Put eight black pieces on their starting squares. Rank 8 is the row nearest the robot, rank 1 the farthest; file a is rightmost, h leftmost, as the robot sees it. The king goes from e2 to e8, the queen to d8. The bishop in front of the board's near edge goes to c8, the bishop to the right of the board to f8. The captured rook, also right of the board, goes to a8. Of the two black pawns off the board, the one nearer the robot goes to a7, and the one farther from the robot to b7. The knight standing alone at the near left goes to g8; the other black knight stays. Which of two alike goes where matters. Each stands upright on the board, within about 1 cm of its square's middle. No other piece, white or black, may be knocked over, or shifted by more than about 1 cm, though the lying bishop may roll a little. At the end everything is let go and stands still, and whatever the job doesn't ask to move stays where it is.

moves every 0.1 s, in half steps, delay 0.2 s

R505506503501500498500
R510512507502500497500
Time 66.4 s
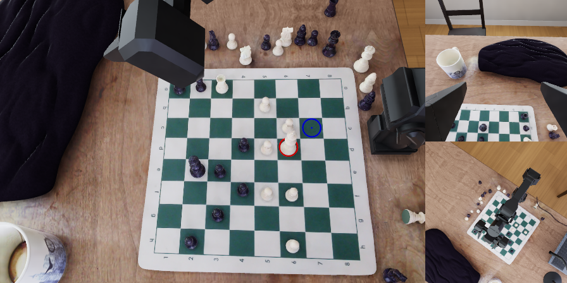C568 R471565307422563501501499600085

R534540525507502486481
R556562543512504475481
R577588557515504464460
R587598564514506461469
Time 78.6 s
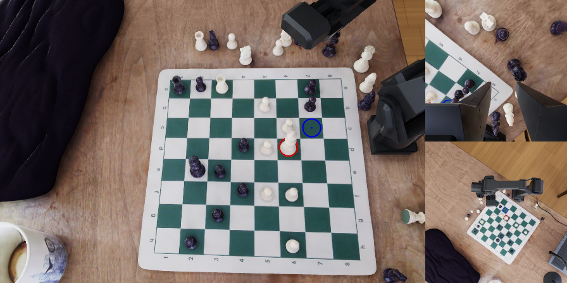C568 R538625349500600500581500559028

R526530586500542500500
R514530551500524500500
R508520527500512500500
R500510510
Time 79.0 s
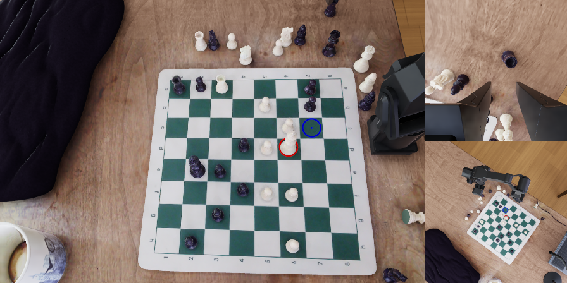C568 R544629368500600501596500528028

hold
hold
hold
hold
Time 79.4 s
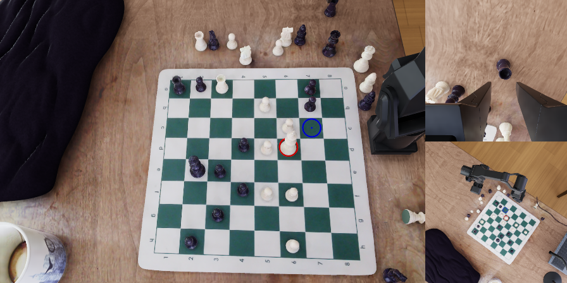C568 R544631370500600500597500525028

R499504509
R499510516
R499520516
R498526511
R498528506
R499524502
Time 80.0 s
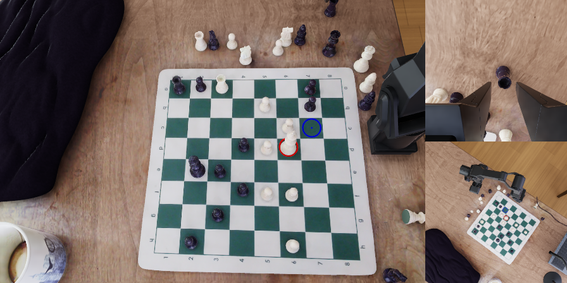C568 R544634373500600500597500525028

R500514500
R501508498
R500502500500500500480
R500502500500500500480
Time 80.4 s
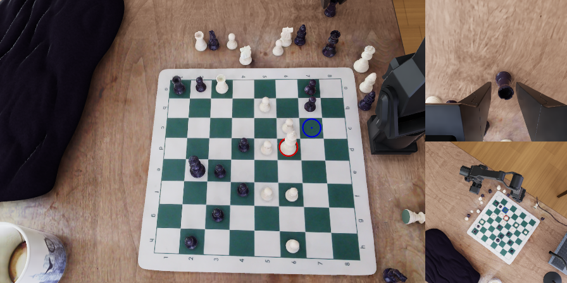C568 R544638373500600500597500525028

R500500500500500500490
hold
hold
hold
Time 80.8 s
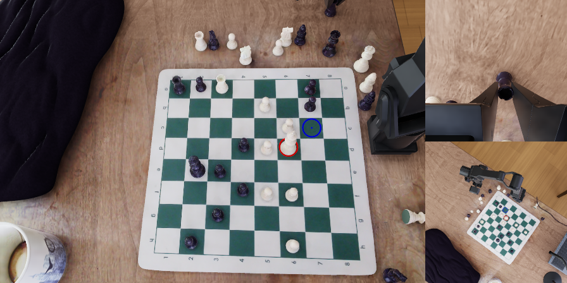C568 R544638373500600500597500525013

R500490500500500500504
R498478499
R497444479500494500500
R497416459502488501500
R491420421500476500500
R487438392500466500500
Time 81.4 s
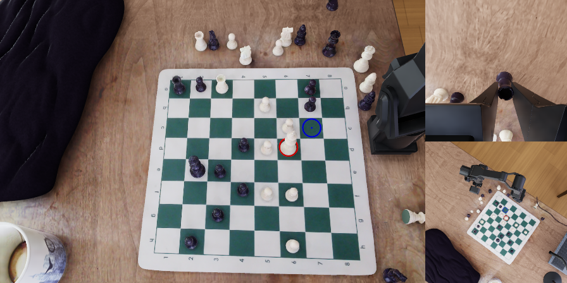C568 R544631371500600501596500527013

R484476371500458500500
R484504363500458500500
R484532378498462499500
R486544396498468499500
